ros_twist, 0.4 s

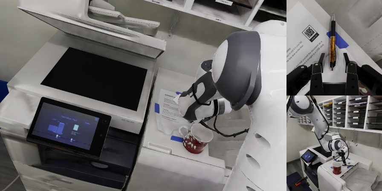R 585 -103 24, 20 -25 -95, -76 -65 1, 41. Camera -75 240 727, 71 -9 -70, 9 -97 21

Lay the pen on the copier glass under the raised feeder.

twist: {linear: {x: 0.000, y: 0.000, z: 0.000}, angular: {x: 0.00, y: 0.00, z: 0.00}}
gripper: {position: 0.041}
